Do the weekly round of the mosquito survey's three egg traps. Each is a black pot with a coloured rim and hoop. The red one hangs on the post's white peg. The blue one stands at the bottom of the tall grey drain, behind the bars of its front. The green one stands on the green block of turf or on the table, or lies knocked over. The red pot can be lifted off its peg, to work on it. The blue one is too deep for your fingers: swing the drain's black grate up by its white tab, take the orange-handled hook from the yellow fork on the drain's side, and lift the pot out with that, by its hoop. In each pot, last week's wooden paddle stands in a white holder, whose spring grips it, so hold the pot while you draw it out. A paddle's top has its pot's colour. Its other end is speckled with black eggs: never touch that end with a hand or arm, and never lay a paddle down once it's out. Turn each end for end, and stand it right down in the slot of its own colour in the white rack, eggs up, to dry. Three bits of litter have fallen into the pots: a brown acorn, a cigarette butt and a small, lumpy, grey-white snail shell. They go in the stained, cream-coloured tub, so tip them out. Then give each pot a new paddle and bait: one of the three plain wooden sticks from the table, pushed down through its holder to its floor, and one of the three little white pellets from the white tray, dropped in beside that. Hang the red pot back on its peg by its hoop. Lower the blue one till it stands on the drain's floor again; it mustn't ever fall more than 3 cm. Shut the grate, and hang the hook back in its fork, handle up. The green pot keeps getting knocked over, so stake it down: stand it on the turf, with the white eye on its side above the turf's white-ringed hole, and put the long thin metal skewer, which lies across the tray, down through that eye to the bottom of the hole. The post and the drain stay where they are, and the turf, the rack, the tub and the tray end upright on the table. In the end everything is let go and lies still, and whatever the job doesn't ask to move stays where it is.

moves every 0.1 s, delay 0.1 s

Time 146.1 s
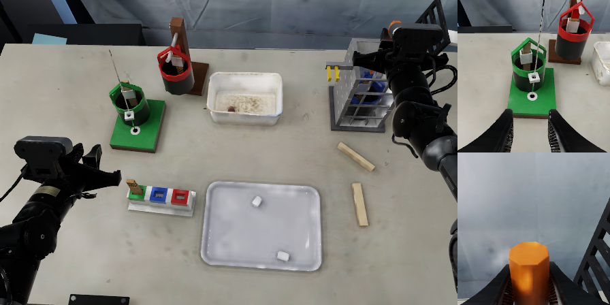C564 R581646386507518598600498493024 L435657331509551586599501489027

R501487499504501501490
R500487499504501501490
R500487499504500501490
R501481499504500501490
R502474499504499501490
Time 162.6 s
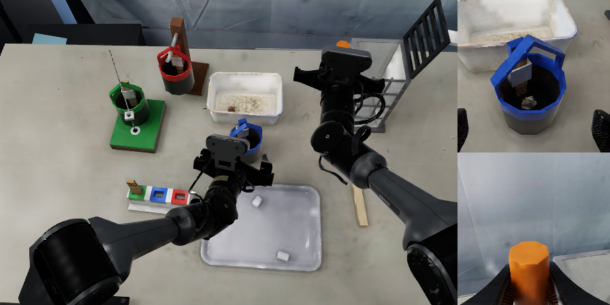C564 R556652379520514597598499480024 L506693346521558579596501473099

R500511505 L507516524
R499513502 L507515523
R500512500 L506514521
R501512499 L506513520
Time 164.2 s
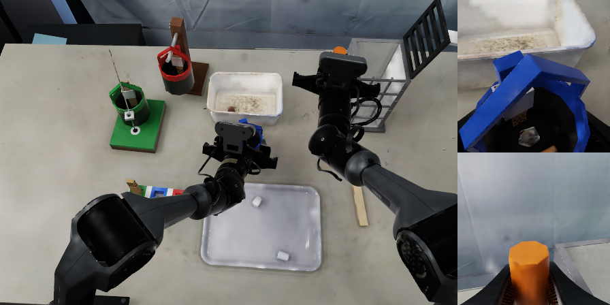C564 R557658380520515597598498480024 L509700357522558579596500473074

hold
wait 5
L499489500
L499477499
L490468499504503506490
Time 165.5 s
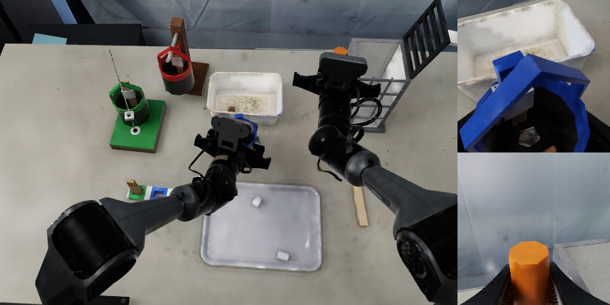C564 R557658380520515597598498480024 L502690356520553582591522464074

L475461500523516522490
L487463500520514516490
L493466501518513513490
L498467502517512511490
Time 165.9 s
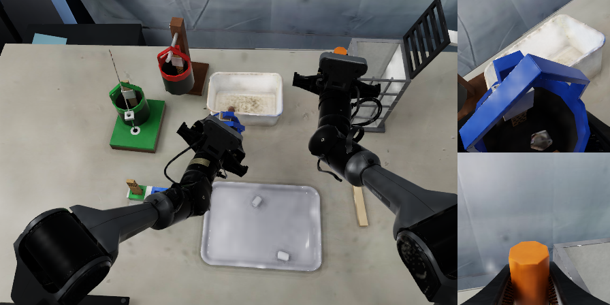C564 R557658380520515597598498480024 L497684355525542587576547455074

L500468504517512510490
L506467508518514510490
L510465512519515511490
L518462522522518513490
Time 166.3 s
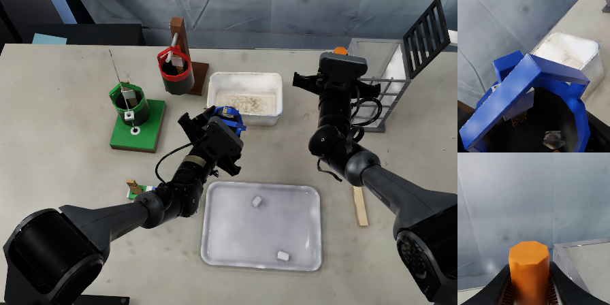C564 R557658380520515597598498480024 L499678357536532587558566452074

L526461533525520515490
L529465549528522518490
L529469559529522521490
L519478568529520524490
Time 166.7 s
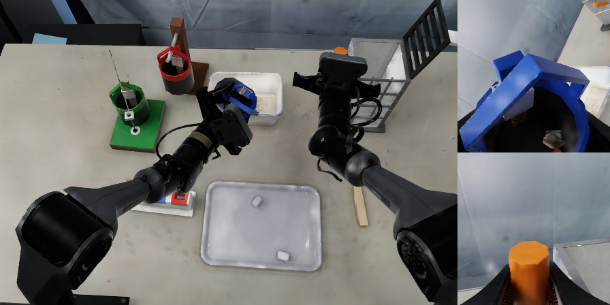C564 R557658380520515597598498480024 L509671371553519583531587461074

L510485573529517526490
L501493559528512529490
L495496542527509530490
L496493522528506531490
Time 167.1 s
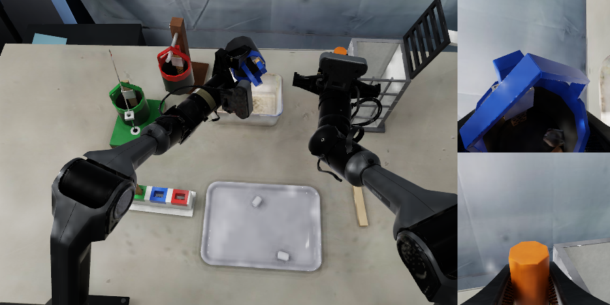C564 R557658380520515597598498480024 L511673391563513577496599487074

L497489511528504531490
L499486505529503531490
L499484503529503530490
L499483502527502528490
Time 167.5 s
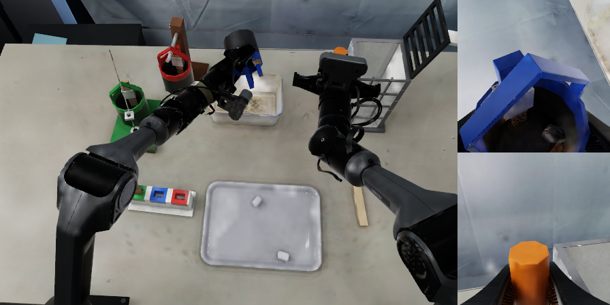C564 R557658380520515597598498480024 L511675394564512576462591517074

L499483501525502525490
L499483501520502519490
L500483501516501514490
L500483501511501507490
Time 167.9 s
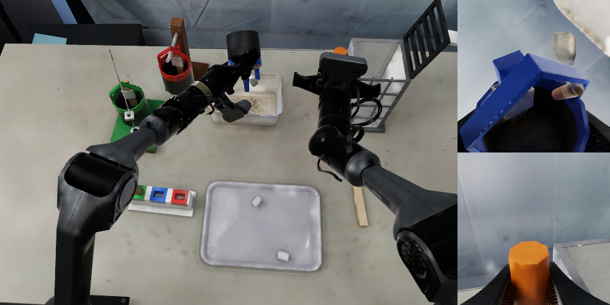C564 R557658380520515597598498480024 L510676394564512576442573537074

L500483501507500502490
L500483501505500499490
L500483501504500498490
L500483500498499491490
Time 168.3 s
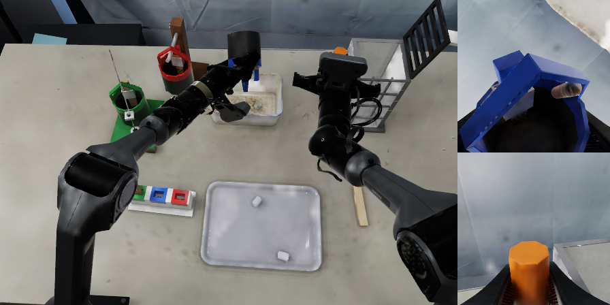C564 R557658380520515597598498480024 L510676395564512576440569540074

L500482500492499483490
L501482500483498472490
L501482500477497465490
L501482498475497463490
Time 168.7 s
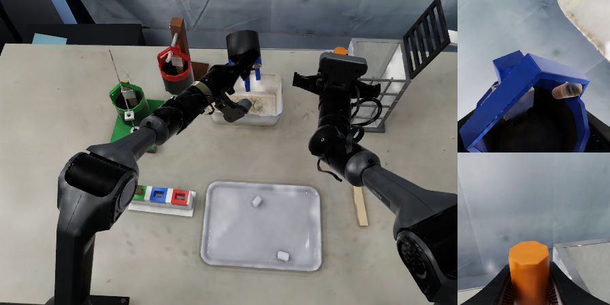C564 R557658380520515597598498480024 L511676394564512576455586523074

L501482497474498463490
L501481490474499465490
L501481484473500466490
L500480473472501470490
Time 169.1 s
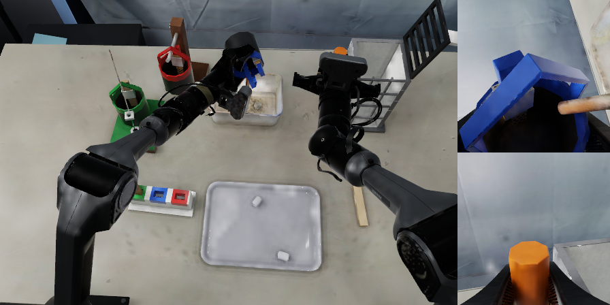C564 R557658380520515597598498480024 L512676392566515574488599490074

L499478465472502473490
L498480456472503477490
L497484452471503480490
L497491451469502482490
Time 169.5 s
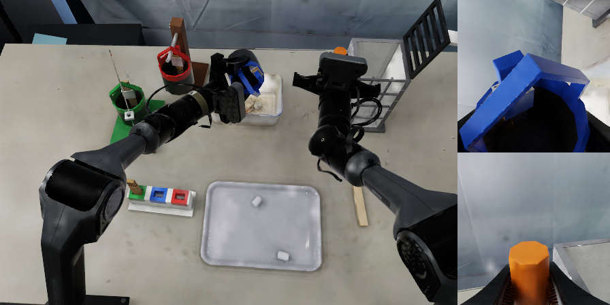C564 R557658380520515597598498480024 L511674378572525565510589455074

L498496453468501483490
L498502458468499485490
L499506462468497486490
L500510467467495487490
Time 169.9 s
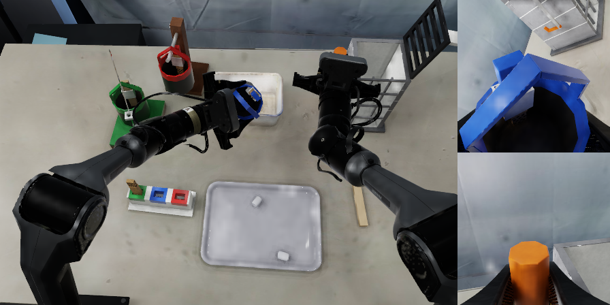C564 R557658380520515597598498480024 L510678364575538554521564426074

L502513471467494488490
L503516475467493489490
L504517477467492491490
L504517481470491492490
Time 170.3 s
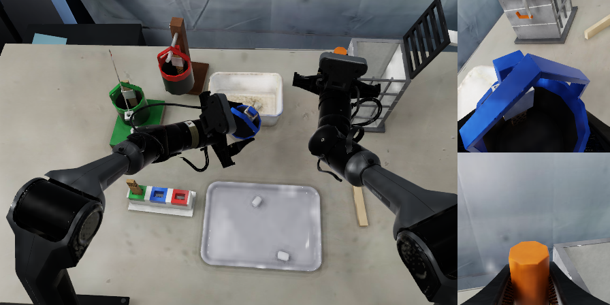C564 R557658380520515597598498480024 L510686355576550542532529410074

L503518484473490494490
L502522489480492496490
L501527493485493497490
L500524496492496498490
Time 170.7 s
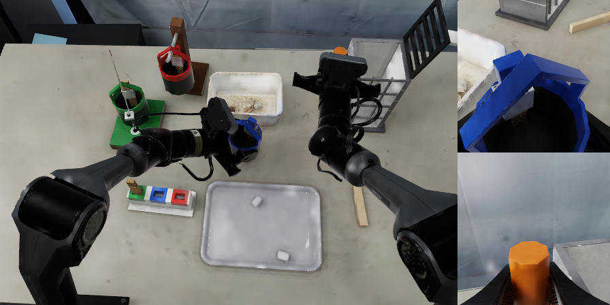C564 R557658380520515597598498480024 L510694351574558535540504408074

L500519499496497498490
L501510501
L502505501
L502502500
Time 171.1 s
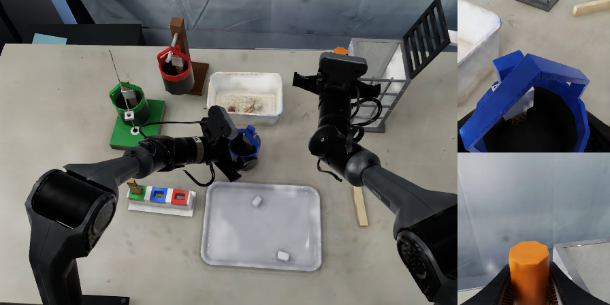C564 R557658380520515597598498480024 L510700351574558534542501409074

L501502499
L500502498
L500502498
L500502498
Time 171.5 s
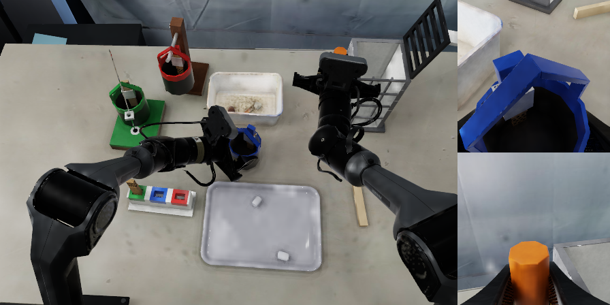C564 R557658380520515597598498480024 L510700351574558535542501409074

L500502498
L500502498
L500502498
L500502498
L500501498
L500502498
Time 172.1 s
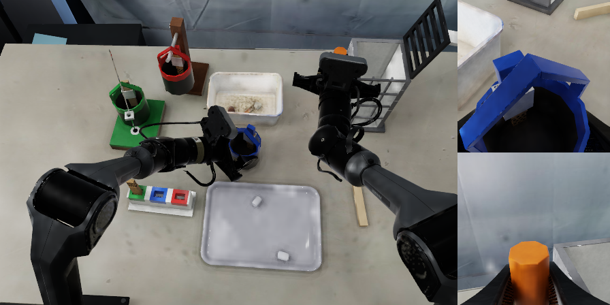C564 R557658380520515597598498480024 L510700351574557535542501409074

L500502498
L500502498
R500500500501500500519 L500501499
R500500500501500500519 L500500500
R500500500501500500515
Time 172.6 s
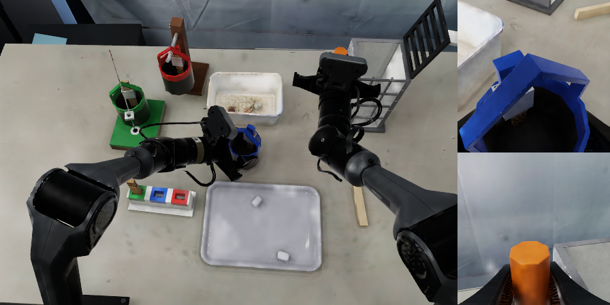C564 R557658380520515597598499480040 L510700352574557535542501409074

hold
R497497486
R495495472
R488498466497495499481
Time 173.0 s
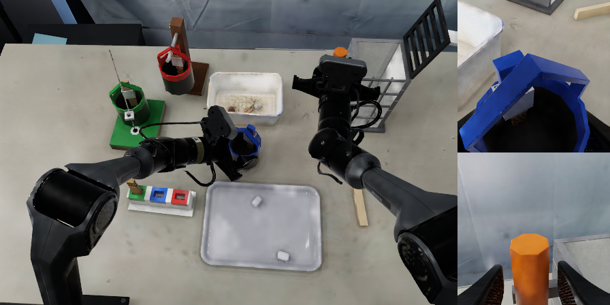C564 R555659376519516597598498481041 L510700351574557535542501409074

R485501467495491498481
R477515473487482495490
R470528478481475492500
R466539476476469489500
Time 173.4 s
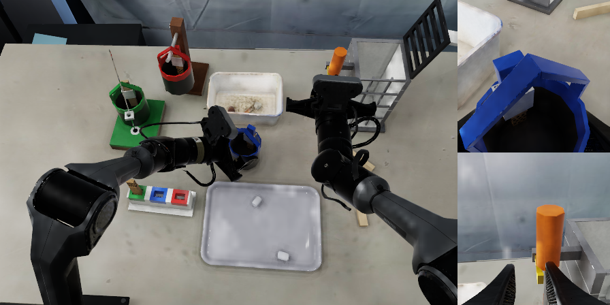C564 R549661367507524597600496494023 L510700351574557535542501409074

R469544473474468487500
R474542474474469486500
R477537475476470487500
R478526481481472490500
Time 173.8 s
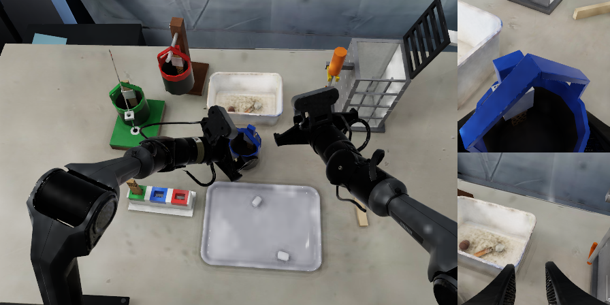C564 R536677358475557579592489537023 L510700351574557535542501409074

R478518486484474492500
R476512491488473496500
R474509493489473499500
R473504495493472500500
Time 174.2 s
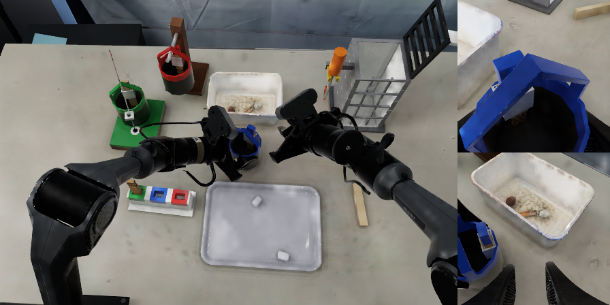C564 R527682353458570557575492565023 L510700351574557535542501409074

R472500497495474503500
R474503502497481504500
R475508507498486504500
R480513511499493503500
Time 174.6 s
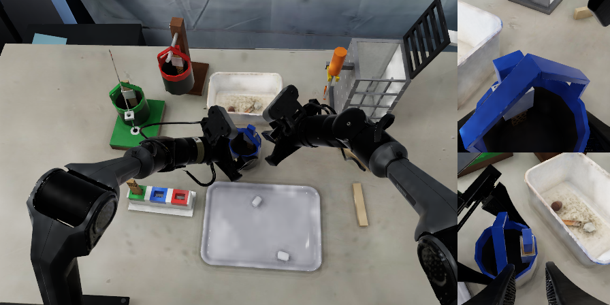C564 R518683353443571541557498582023 L510700351574557535542501409074

R483515511499497502500
R488509508
R492504506
R496500505
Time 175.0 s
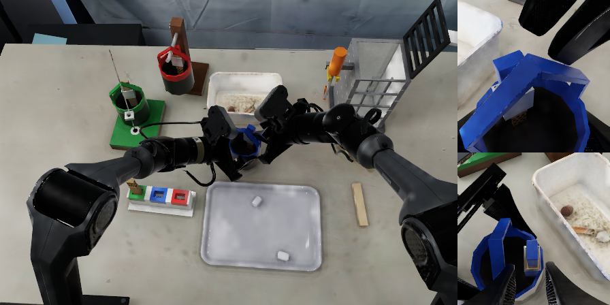C564 R514687354441571539554499584023 L510700351574557535542501409074

R498499505
R498499505
R498499505
R498499505
R498499505
R498499505
R498499505
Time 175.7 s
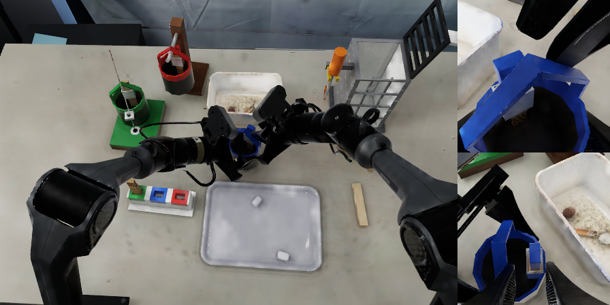C564 R514687355441571539554499584023 L510700351574557535542501409074

R499500504
R499500502
hold
hold
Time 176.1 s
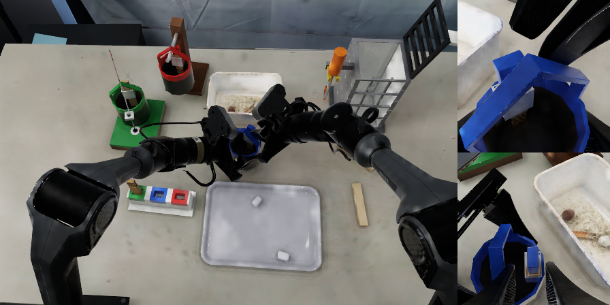C564 R514687355441570539555500584023 L510700351574557535542501409074

hold
R498503504
R496507506501501500500
R495508506
R495508506
R496504505
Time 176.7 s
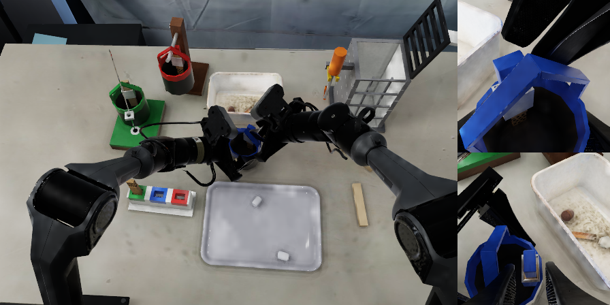C564 R513690357441570539555500583023 L510700351574557535542501409074

R497504505
R496504505
R497504504
R497505504
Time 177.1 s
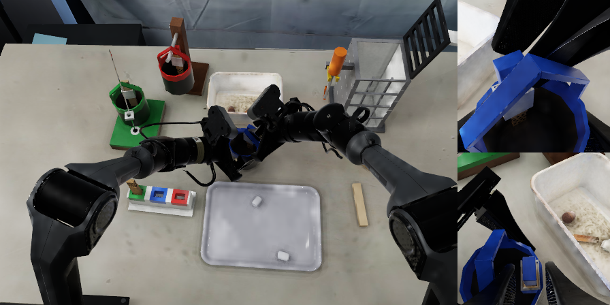C564 R511691358441570540555500583023 L510700351574557535542501409074

R496505504
R496504503
R497503502
R498502500
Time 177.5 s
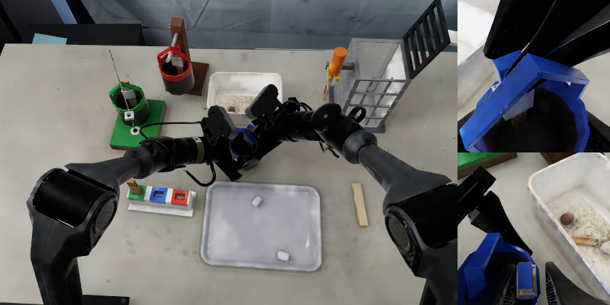C564 R511692359441570540556499583023 L510700351574557535542501409074

R498501500
hold
hold
hold
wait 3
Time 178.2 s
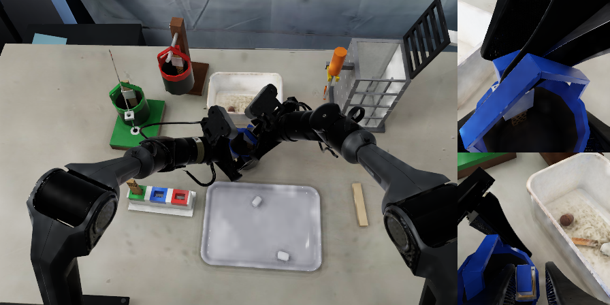C564 R510692360441570541556499583023 L510700351574557535542501409074

hold
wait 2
R500501498499500500478
R500501498499500500478
R502500501500500500491
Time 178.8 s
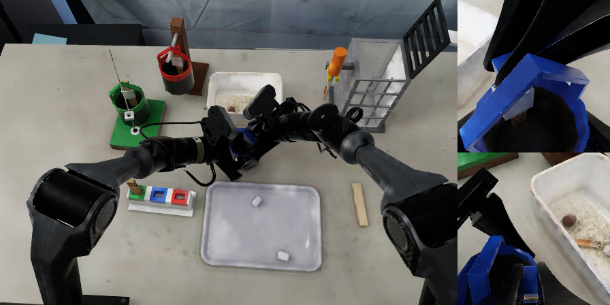C564 R509692359441570540555499583010 L510700352574558535542501409074

R503500501500501500491
R503500501500501500491
R504500502
R504500501
R504500501
R503500501
R503500501
R503500501
R504500501
R504500501
R503500501
R502500500
R502500500
R502500500
R503500501
R503491500
R502482500
R502474500
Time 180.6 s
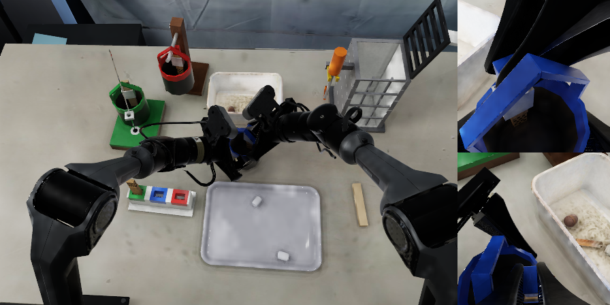C564 R510692359442571540556500583010 L511700351574558535542501409074

R502466500
R501459501
R501457501
R501458501
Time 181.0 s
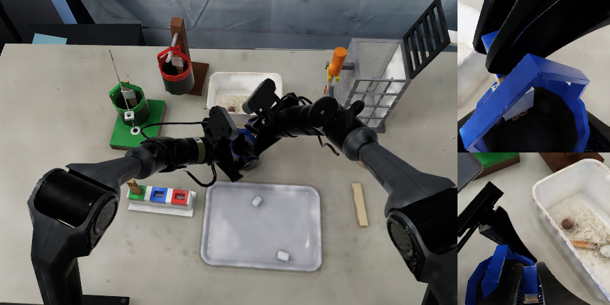C564 R510685359442572539556499583010 L511700351574557534542501409074

R501459501
R501461501
R502463502
R502474501
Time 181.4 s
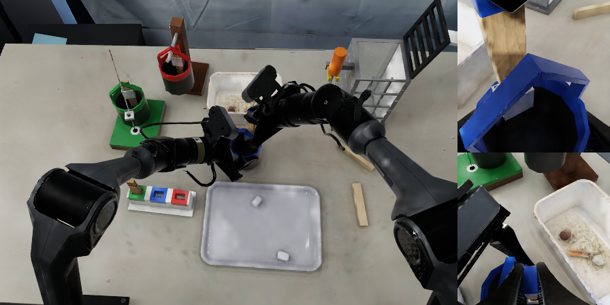C564 R509676359441571539555500583010 L511700351574557534542501409074

R504485500
R505492500
R504493501
R504493501
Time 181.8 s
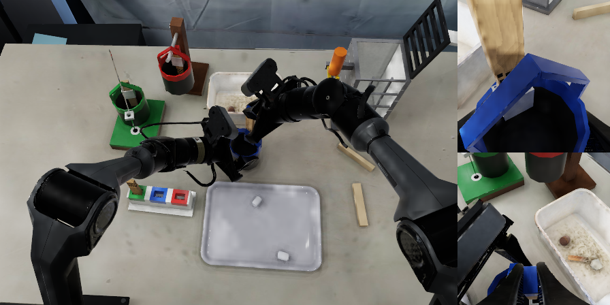C564 R509673359441571539555500583010 L511700351574557534542501409074

R504493501
R504493501
R504493501
R504493501
R504493502
R504493501
R504494502
R504494502
R504495502
R504495502
R504495502
R504494502
R504494502
R503495502
R503496502
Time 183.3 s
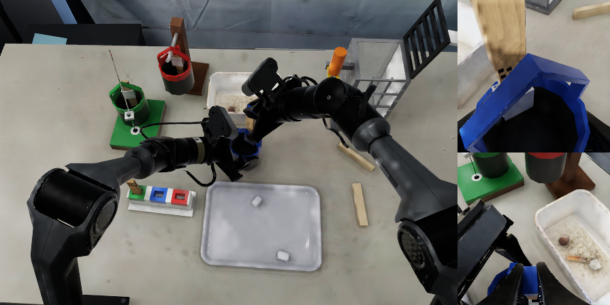C564 R509672358441571539555500583010 L511700351574557534542501409074

R503497502
R503497502
R503496502
R503496502
R503497502
R503497502
R503497502
R503497502
R503497502
R503497502 L500500500500500500527
R503497502 L500500500500500500527
R503497501 L501499500500500499520
